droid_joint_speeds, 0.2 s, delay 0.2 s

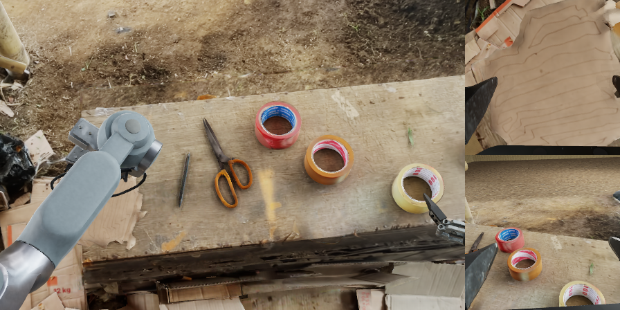R joints -101 62 71 135 41 -34 -23, 417 -322 275, 92 26 -28, 27 -96 -1, 101. L joints -10 -54 58 -69 -149 -3 -87, 576 326 36, 5 39 -92, 83 -53 -18, 101. Camera 112 93 1192, 41 -6 -91, -14 -99 0

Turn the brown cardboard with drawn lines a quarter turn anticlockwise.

[0.00, 0.00, 0.00, 0.00, 0.00, 0.00, 0.00, 0.00, -0.06, 0.30, 0.24, -0.69, -0.13, -0.53, 0.31, 0.00]
